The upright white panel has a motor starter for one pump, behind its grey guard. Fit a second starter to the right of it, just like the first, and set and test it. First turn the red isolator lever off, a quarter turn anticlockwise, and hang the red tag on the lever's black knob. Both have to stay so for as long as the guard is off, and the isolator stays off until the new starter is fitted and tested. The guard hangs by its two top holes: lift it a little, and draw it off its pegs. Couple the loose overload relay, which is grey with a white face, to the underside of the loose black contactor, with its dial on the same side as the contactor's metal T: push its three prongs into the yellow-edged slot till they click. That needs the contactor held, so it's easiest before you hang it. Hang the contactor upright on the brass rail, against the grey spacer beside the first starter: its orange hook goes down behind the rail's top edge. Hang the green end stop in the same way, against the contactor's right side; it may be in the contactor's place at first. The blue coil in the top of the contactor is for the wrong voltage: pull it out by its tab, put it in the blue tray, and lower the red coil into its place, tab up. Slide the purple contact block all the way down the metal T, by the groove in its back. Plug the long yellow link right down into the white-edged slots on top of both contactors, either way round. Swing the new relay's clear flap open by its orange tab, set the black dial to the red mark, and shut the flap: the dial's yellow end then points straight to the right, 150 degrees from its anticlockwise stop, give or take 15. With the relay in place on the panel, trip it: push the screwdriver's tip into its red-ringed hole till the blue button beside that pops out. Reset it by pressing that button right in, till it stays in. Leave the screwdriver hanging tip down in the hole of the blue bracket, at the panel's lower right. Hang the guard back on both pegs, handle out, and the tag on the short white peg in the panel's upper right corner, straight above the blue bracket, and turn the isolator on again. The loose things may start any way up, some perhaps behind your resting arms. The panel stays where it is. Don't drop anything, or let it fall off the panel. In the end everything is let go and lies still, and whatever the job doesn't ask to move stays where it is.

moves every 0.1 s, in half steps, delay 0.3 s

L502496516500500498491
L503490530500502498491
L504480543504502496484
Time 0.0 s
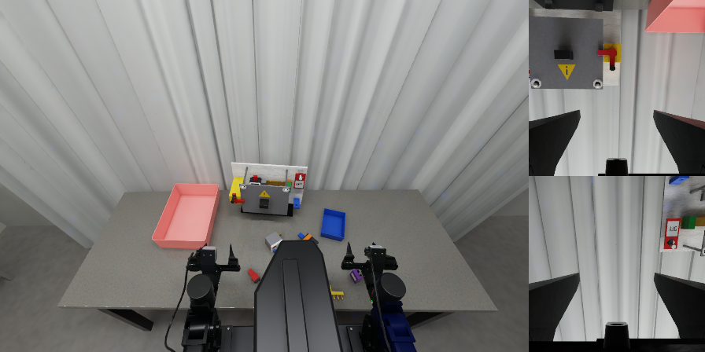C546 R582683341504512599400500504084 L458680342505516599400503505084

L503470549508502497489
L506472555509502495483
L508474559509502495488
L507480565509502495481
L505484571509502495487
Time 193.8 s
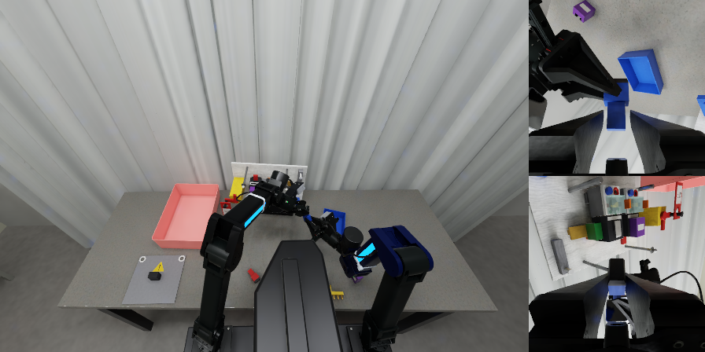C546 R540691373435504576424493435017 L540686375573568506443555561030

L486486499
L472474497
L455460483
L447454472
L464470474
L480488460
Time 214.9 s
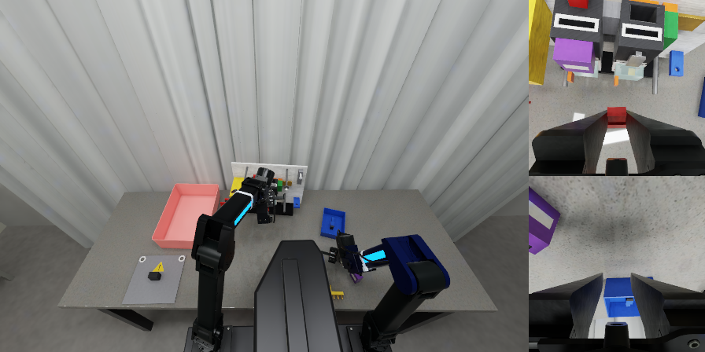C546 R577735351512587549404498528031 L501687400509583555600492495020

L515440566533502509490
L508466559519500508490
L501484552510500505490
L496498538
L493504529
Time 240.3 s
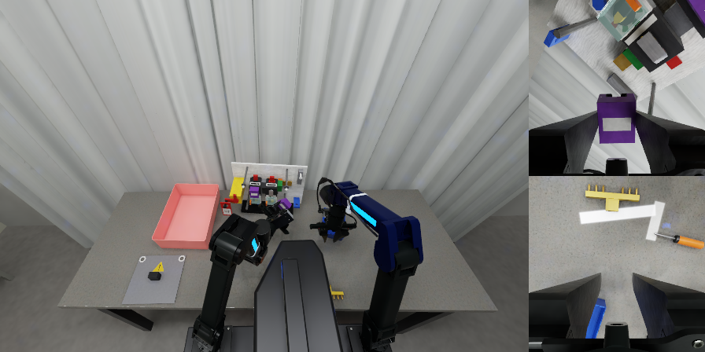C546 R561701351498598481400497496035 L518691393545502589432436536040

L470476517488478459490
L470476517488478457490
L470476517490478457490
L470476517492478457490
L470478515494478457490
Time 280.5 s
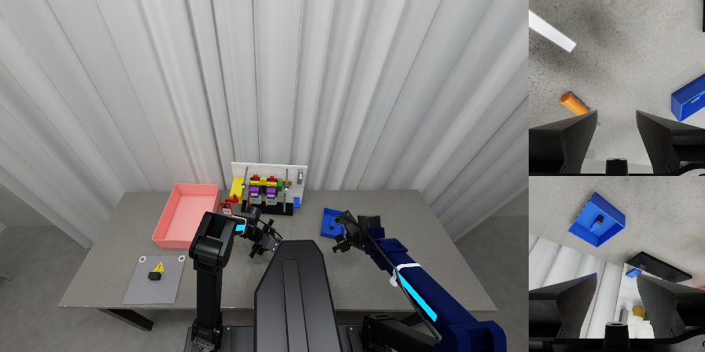C546 R575692354492577563409521463044 L508731360554584506547464580044

L509522467471486487500
L511516471475488489500
L511516471475488489500
L509522467473488489500
L507512475481492490500
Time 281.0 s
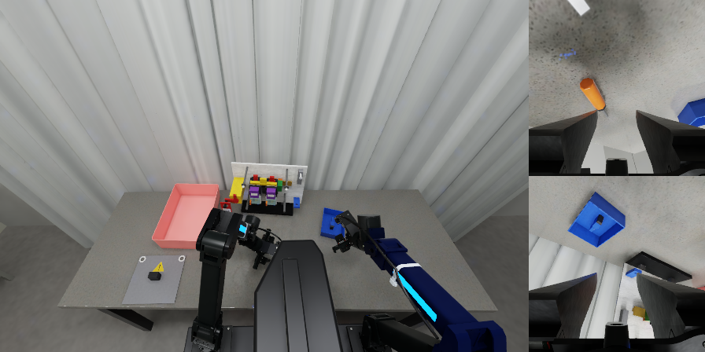C546 R575692354492577563409521463044 L510738352561579494534481592044

L508506481483492492500
L508506481483492492500
L508510479483494492500
L506508479483494492500
L506506479485494492500
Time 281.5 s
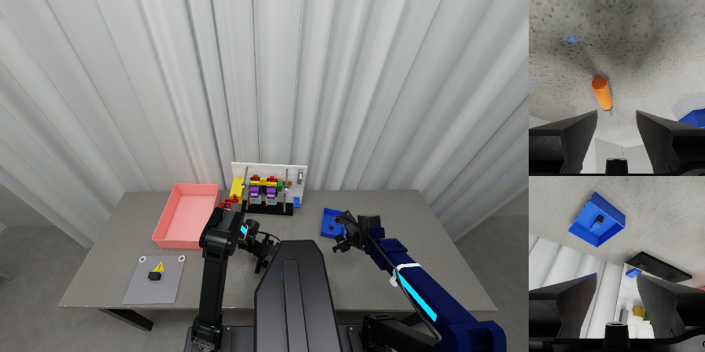C546 R575692354492577563409521463044 L510741349564576489527491596044

L506506479485494492500
L506506481486496495500
L505502486490498495500
L505496490492498495500
L505494490494500495500
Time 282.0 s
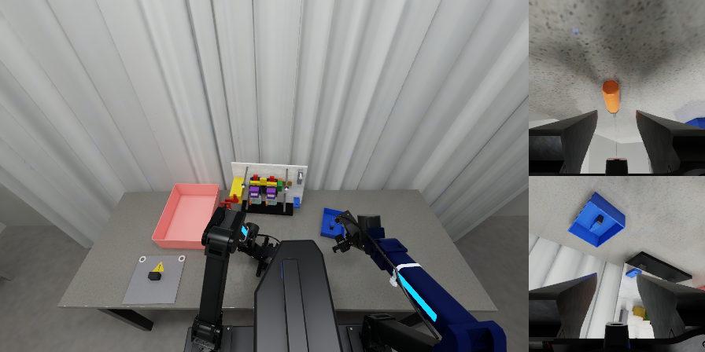C546 R575692354492577563409521463044 L511744346566573486523498597044

L503496490494500495500
L503496490494500495500
L503498490
L501498494
hold
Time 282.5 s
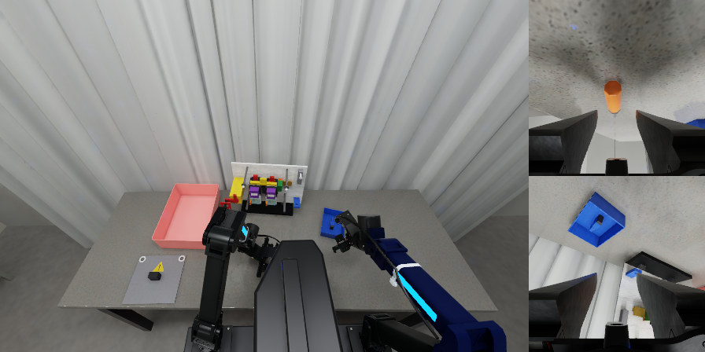C546 R575692354492577563409521463044 L511743346568572485522499598044

hold
hold
hold
L512512497
L522522496500502500500
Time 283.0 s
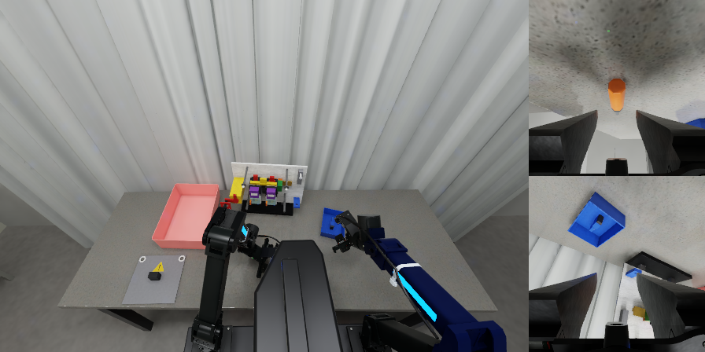C546 R575692354492577563409521463044 L512743345568571484522501598044

L522520498
L518516500
L516514500
L514514499
L514514499
L510512501
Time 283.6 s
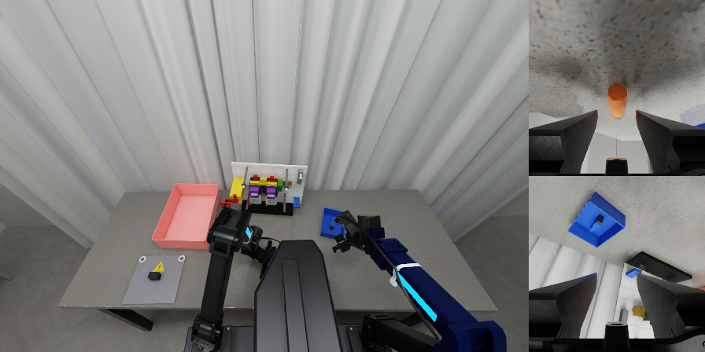C546 R575692354492577563409521463044 L516748344568571483523502597044

L510510501
L510512501
L510510501
L506508501502500502460
L502504502502500502460
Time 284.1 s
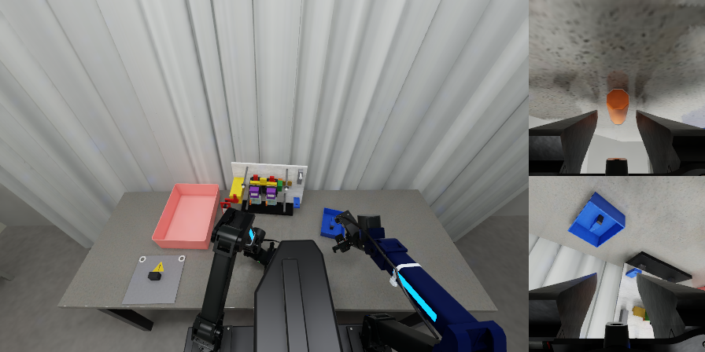C546 R575692354492577563409521463044 L518750343568571483523502597044

L500504504502500502469
L500504502502500502482
L500504502502500502482
L498502502502500502482
L498502502
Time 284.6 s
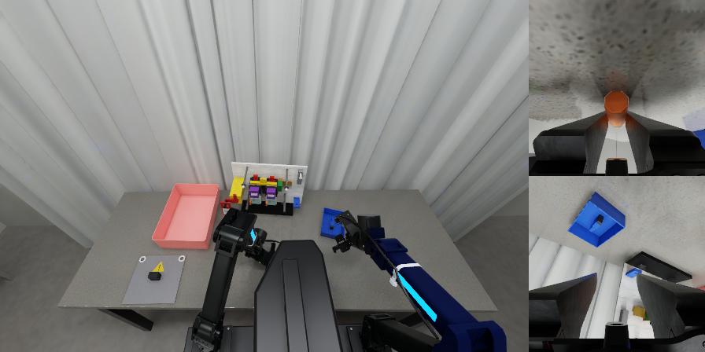C546 R575692354492577563409521463044 L519750343569571483523501597019

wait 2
L498504502
L498502502
L498502502
L498502502
hold
L498480502
L498460502500498502490
L499450508496488500490
L501450512490478495490
L496464522487468493490
L495470530485462492490
